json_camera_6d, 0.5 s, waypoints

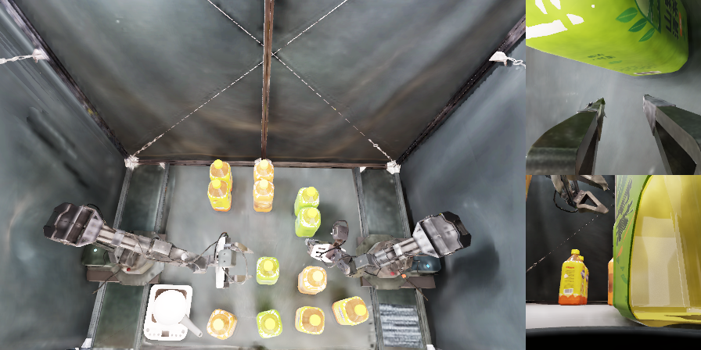R 185 252 1167, -45 -26 85, 82 25 51, 26. L -43 289 998, 87 21 45, 0 -91 42, 69. Camera 1251, 2 -43 -90
{"right": {"position": [0.185, 0.252, 1.167], "rotation": [0.350, -0.932, -0.097, 0.820, 0.254, 0.514], "gripper": 0.026}, "left": {"position": [-0.043, 0.289, 0.998], "rotation": [-0.492, 0.367, 0.790, -0.002, -0.907, 0.421], "gripper": 0.069}}

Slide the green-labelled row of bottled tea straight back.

{"right": {"position": [0.179, 0.247, 1.192], "rotation": [0.350, -0.932, -0.096, 0.819, 0.254, 0.515], "gripper": 0.026}, "left": {"position": [-0.043, 0.290, 0.999], "rotation": [-0.492, 0.367, 0.789, -0.002, -0.907, 0.420], "gripper": 0.069}}
